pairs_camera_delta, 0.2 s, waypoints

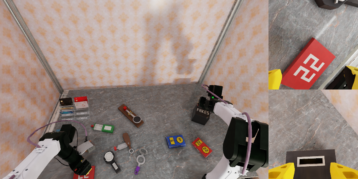R 456 95 843, 31 9 94, 89 32 -33, 45. L -249 371 658, 32 73 61, 72 23 -66, 78. Camera 800, -1 -69 -72

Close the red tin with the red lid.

R: position x=+0 y=+0 z=+0 grip=-1 | L: position x=+1 y=+5 z=+0 rotation rx=+8.6 ry=+9.6 rz=+10.7 grip=+1
